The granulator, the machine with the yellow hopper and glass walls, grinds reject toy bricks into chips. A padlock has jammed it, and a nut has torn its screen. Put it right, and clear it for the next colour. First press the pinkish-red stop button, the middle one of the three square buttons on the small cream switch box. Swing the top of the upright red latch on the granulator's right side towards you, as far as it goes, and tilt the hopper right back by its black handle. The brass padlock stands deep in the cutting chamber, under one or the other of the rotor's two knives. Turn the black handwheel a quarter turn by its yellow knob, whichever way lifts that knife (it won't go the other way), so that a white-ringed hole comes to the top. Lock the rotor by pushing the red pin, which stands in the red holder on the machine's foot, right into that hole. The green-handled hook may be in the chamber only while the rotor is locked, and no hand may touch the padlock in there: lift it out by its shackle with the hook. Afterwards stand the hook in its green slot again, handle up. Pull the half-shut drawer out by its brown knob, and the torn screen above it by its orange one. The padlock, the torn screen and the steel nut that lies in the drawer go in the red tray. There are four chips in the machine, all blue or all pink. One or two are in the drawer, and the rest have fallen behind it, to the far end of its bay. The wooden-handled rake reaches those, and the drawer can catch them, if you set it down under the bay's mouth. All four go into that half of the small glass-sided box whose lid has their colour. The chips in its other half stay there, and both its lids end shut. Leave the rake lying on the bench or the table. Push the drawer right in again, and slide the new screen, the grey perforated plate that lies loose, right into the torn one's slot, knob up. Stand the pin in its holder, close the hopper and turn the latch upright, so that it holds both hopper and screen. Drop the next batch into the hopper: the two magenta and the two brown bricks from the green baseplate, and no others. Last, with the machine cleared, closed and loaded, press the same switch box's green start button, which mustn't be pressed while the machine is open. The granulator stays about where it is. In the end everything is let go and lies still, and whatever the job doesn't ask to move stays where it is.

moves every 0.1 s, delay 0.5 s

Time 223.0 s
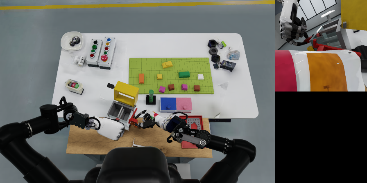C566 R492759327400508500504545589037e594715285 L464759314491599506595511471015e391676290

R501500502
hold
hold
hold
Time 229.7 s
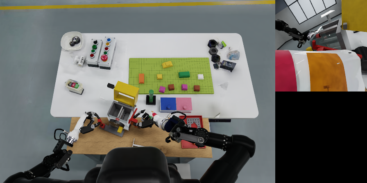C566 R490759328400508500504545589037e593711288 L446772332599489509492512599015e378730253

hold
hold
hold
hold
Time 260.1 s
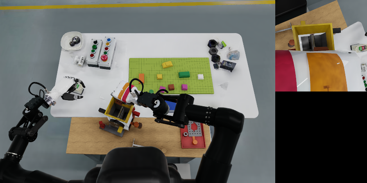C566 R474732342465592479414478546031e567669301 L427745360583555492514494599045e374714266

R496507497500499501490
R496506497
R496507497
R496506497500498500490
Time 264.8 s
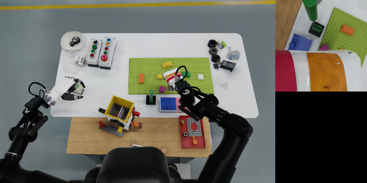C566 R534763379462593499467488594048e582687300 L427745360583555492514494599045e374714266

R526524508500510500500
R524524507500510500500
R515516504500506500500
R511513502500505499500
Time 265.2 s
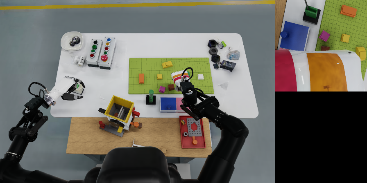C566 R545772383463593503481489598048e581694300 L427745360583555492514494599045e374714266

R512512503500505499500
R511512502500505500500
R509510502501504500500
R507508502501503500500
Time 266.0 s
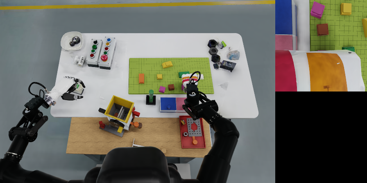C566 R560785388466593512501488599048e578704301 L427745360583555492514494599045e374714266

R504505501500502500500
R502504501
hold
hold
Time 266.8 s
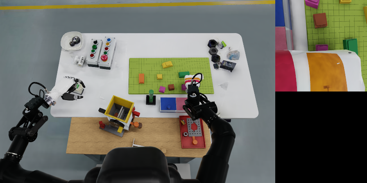C566 R564789388467593514506487599048e576708301 L427745360583555492514494599045e374714266

R497511504
R497508503
R499507502
R500507500
R499508500
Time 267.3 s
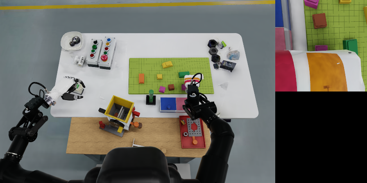C566 R564791389467593514507487599048e575709301 L427745360583555492514494599045e374714266

R499507500
R499507500
R500504500500500500466
R500501500500500500466
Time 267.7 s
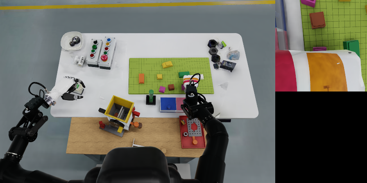C566 R563794390467593515507487599048e572712302 L427745360583555492514494599045e374714266

R501500500500500500484
R501500500500500500491
R501500500500500500491
R501499501500500499491
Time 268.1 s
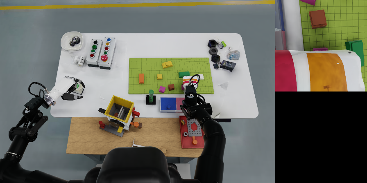C566 R563796390467593514507487599042e570714302 L427745360583555492514494599045e374714266

hold
hold
hold
hold
R497485500
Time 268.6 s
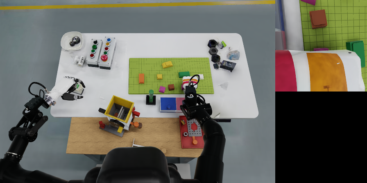C566 R563797390467593514507487599031e570714302 L427745360583555492514494599045e374714266

R495470499500499500490
R482460498499493500490
R469458496498489500490
R459457493498485499490
R459457491498485498490
R459458489499485497490
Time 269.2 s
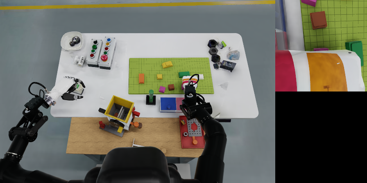C566 R562793390468594514507488599031e571711302 L427745360583555492514494599045e374714266

R458459488499484497490
R458460486499484497490
R459460485499484498490
R459460481499485499490
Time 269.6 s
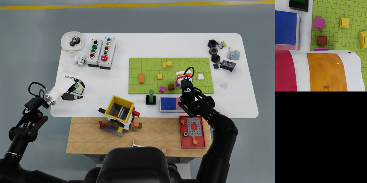C566 R549777387467594505491491599031e576699303 L427745360583555492514494599045e374714266

R460460479499485499490
R460461475499485499490
R461462474500485500490e500483496
R461465470500484501490e501486495
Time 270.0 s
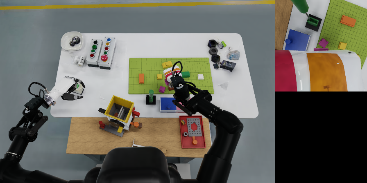C566 R533762382471596496469495595031e575687303 L427745360583555492514494599045e374714266

R462468467500484501490
R468475469500486500490
R473482473500488500490
R477486475500489500490
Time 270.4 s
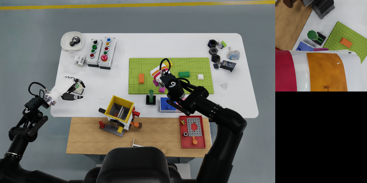C566 R517747373475596488449498586031e574678302 L427745360583555492514494599046e374714266

R484490483500493500490
R483493481500493500490
R479495476500490499490
R474494470501488499490
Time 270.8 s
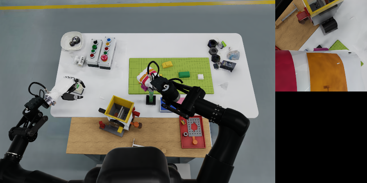C566 R502736361478596483433498574031e573672301 L427745360583555492514494599046e374714266

R483496481501492499490
R483498480500492499490
R482500477500491498490
R480501475501490498490
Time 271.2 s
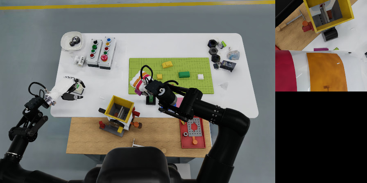C566 R495733353480596480425498566031e572670300 L427745360583555492514494599046e374714266

R484501480501492498490
R489500487500495499490
R493504491500496500490e498506503
R495508493e499509504
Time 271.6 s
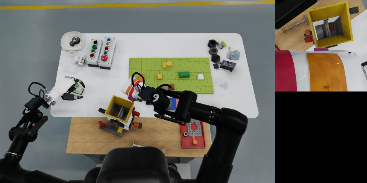C566 R488731345484596479417499556031e569668300 L427745360583555492514494599046e374714266

R495511492499498500490
R495508493500498499490
R496507494
R497506495500498500490
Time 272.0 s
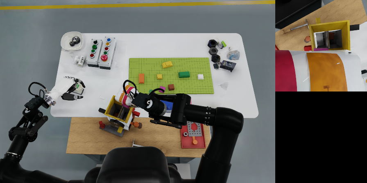C566 R482732338489597479412500547031e566667301 L427745360583555492514494599046e374714266

R497506496
R497507496499498500490
R498506496
R499503497
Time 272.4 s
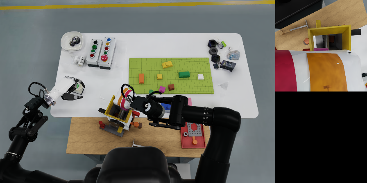C566 R480735336490597478411501545031e565670302 L427745360583555492514494599046e374714266

R499501499
hold
hold
hold
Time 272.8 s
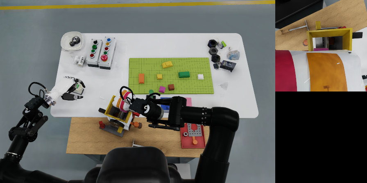C566 R479737335490597478410501543031e564670303 L427745360583555492514494599046e374714266

hold
R500501499500500500528
R500500499500500500528
R500500499500500500517
R500500500500500500505
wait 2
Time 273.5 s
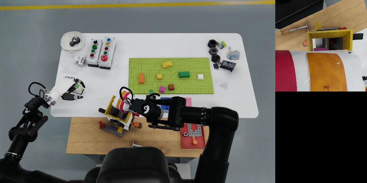C566 R479737334490597478410501543032e564671303 L427745360583555492514494599046e374714266

hold
R505493510
R511485520
R516486532501506500500
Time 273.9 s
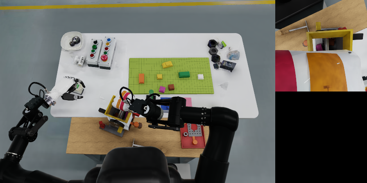C566 R479737334490597478410501543048e564671303 L427745360583555492514494599046e374714266

R516492535501510499500
R515497532501510499500
R514501531501510500500
R516504532500510500500
R517506532500511500500
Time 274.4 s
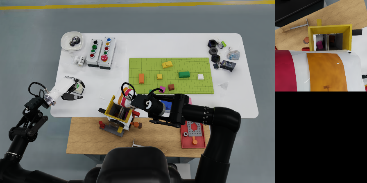C566 R481734339490597477410501543048e565670302 L427745360583555492514494599046e374714266

R517508531499511500500
R517512530499511500500
R518513530499511500500
R518515528499510501500
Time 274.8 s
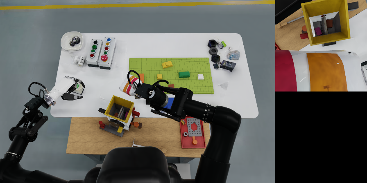C566 R488733352488597480417501555048e565670303 L427745360583555492514494599046e374714266

R519517527500510502500e501518505
R520518525500510501500e501519505
R520520522499510502500
R521521521499510502500
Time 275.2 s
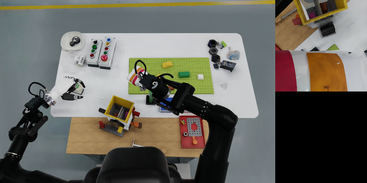C566 R495737364485597482426501567048e564674304 L427745360583555492514494599046e374714266

R522522521500510502500
R523524518500509502500
R524526514500510502500
R524526513499510501500
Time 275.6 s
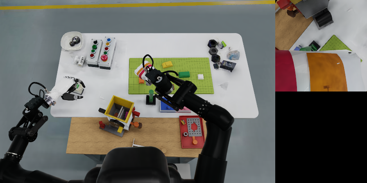C566 R502743374480597484436500577048e564680306 L427745360583555492514494599046e374714266

R524526510499509502500
R524527508500509502500
R526528507500510502500
R527528506500510502500
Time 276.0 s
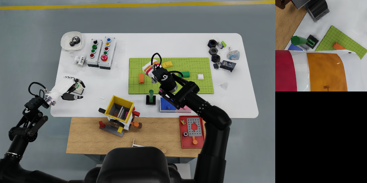C566 R511752382475596487447498585048e565686307 L427745360583555492514494599046e374714266

R527529505501510502500
R526529504501510502500
R526529502501510501500
R526528502502510501500
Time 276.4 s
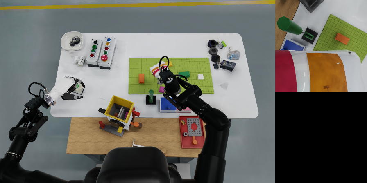C566 R520762386471595490458497591048e567693306 L427745360583555492514494599046e374714266

R523527501502508502500
R516518500501505501500
R513514499501504500500
R512513501502504500500
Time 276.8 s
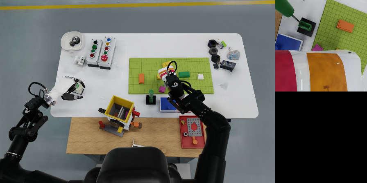C566 R529773388467594496471494596048e569700305 L427745360583555492514494599046e374714266

R513514500501504500500
R511511500501504500500
R509509500501503500500
R507507500501502500500
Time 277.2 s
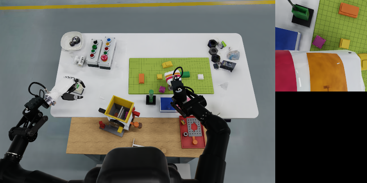C566 R537782388465594502481491598048e571705304 L427745360583555492514494599046e374714266

R506506500
R505506500501502500500
R505506500
R505506500501502500500
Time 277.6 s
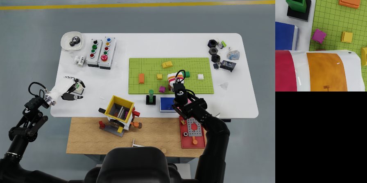C566 R541786388465594506486489598048e572708303 L427745360583555492514494599046e374714266

R505503501
R503502500
hold
hold
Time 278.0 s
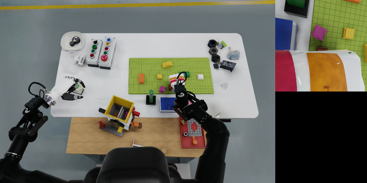C566 R543788388465593507488488599048e572710302 L427745360583555492514494599046e374714266

hold
R500505503
R499510505
R497511504
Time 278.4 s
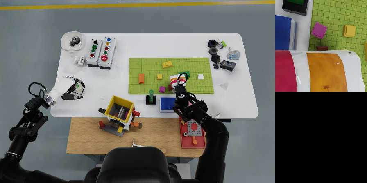C566 R544790388465593509490487599048e571711302 L427745360583555492514494599046e374714266

R497508503
R499507502
R499507501
R500508500
R499507500
R500507500
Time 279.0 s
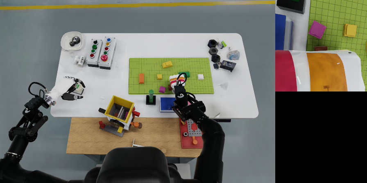C566 R544793390465593509490487599048e568714302 L427745360583555492514494599046e374714266

R499504500500500500466
R500502500500500500466
R500500500500500500484
R500500500500500500491
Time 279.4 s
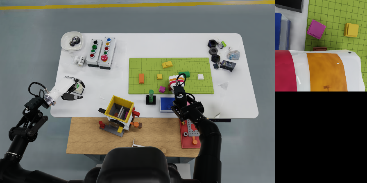C566 R543795390465593509490487599048e566716302 L427745360583555492514494599046e374714266

R500500500500500500491
R500500500500500500491
hold
hold
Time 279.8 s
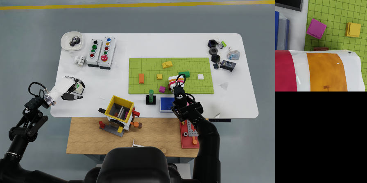C566 R543797390465593509490487599031e565716302 L427745360583555492514494599046e374714266

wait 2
R498486499
R497472499499499500490
R485460500497494502490
R474457498495490503490
R465456495494487503490
R464456494494486503490
R463456492495485503490
R464455491495486502490
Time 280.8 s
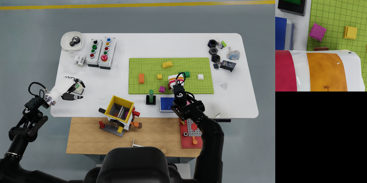C566 R542790389465593506488489599031e568712303 L427745360583555492514494599046e374714266

R464456488496486501490
R463457487497486501490
R463459482497486502490
R463460481498487503490
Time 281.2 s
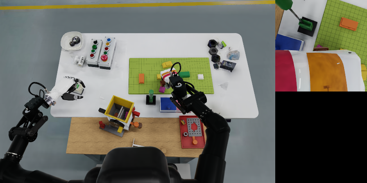C566 R528774387461592490470497595031e569701305 L427745360583555492514494599046e374714266

R464462477499487504490e499486499
R465463475500487504490
R465466471501487505490
R465467470503487505490
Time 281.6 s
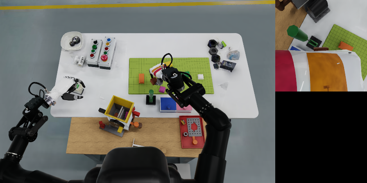C566 R514758381463590477452503587031e567691306 L427745360583555492514494599046e374714266

R471474471503488505490
R475480474504490505490
R478484476504491504490
R476488474504490504490
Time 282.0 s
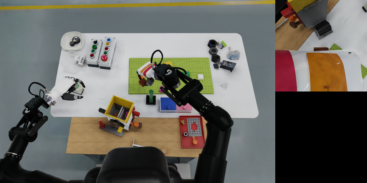C566 R500744372464588469436501577031e567685306 L427745360583555492514494599046e374714266

R476490474504490505490
R476493473504490505490
R477497473504491504490
R479500474503491504490
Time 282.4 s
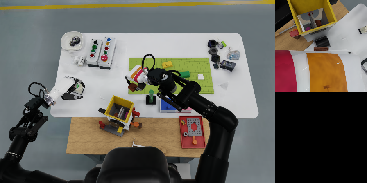C566 R488735361463587467425493566031e568681305 L427745360583555492514494599046e374714266

R482501477502492503490
R485501482502494502490
R490500489502496502490e499507502
R494505492e500509502
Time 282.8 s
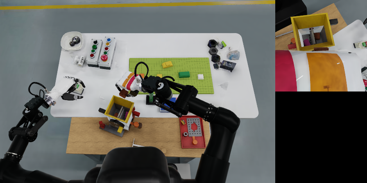C566 R478731350462587467417485554031e569681305 L427745360583555492514494599046e374714266

R496509494500499501490
R495510493500498501490
R497508495
R497507496
